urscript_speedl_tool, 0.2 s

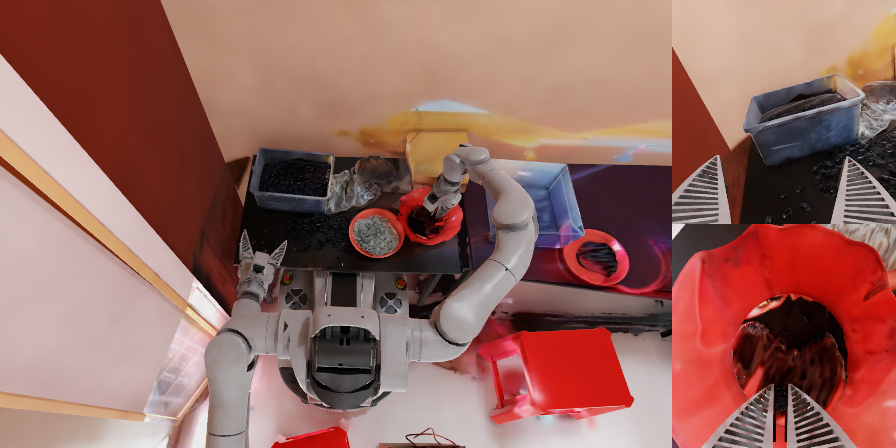R 367 1333 731, 1 100 0, -66 0 75, 10. L -225 1181 558, 4 38 93, 95 28 -16, 119. Camera 1383, 0 89 46, 100 0 0

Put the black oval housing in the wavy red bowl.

speedl(in_tool([0.001, -0.001, 0.001, 0.00, 0.00, 0.00]), a=5) # right
rq_move(201) # right
speedl(in_tool([0.000, 0.000, 0.000, 0.00, 0.00, 0.00]), a=5) # left
rq_move(3) # left
